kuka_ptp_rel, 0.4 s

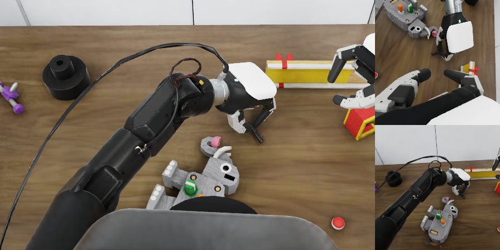R joints -37 -57 37 -16 6 25 14, 476 -208 184, 7 67 -74, 96 16 23, 23, tips -5 121 182, -5 162 177, -14 122 115, -33 124 111, -52 127 109. L joints -47 0 -32 42 50 -20 -34, 508 -81 16, -21 -10 -97, 55 -84 -3, 7, tips 9 131 174, 7 156 172, 17 123 114, 36 124 110, 55 127 108. Camera -5 -6 864, 52 5 -85, 0 -100 -6

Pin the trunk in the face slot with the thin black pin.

R: PTP_REL {A1 1.78, A2 -0.46, A3 2.48, A4 -4.20, A5 -12.95, A6 1.28, A7 -4.02}
R: GRIP(30.0)
R: SET_index({index_x 0.0, index_y 0.9, index_z 0.4})
L: PTP_REL {A1 4.26, A2 3.68, A3 -8.35, A4 -14.60, A5 -4.21, A6 7.15, A7 -3.01}
L: GRIP(0.0)
